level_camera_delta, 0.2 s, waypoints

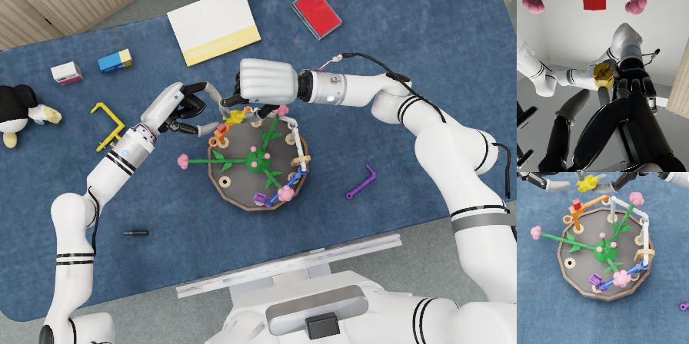R -44 731 182, -53 57 -63, -78 -62 11, 23, tips -21 101 115, -37 122 138, -30 83 79, -44 83 63, -60 81 54. L -78 726 186, 98 -13 -15, 16 -1 99, 33, tips 18 96 123, 42 125 141, 32 81 77, 43 81 61, 56 86 48. Camera 1008, 0 99 10, 100 0 0

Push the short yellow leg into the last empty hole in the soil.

R499499499500500501477t500500500 L500500500500500500506t500500500i500500500
